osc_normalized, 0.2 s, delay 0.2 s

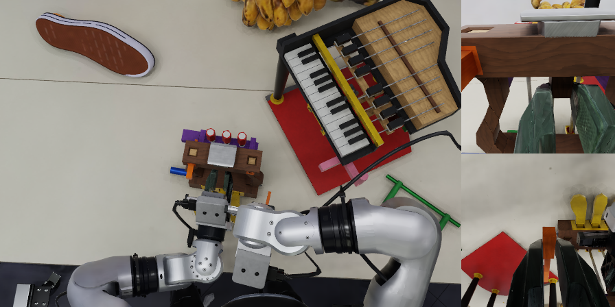R 212 -16 156, 13 -11 -98, 24 97 -8, 9. L 322 50 130, 99 -17 0, -17 -99 2, 14. Camera 87 38 933, 31 0 -95, -2 -100 0

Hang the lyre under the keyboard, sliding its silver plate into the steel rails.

[0.001, 0.000, -0.002, -0.007, 0.005, 0.004, 1.00, 0.001, 0.002, -0.001, 0.004, -0.001, 0.010, 1.00]
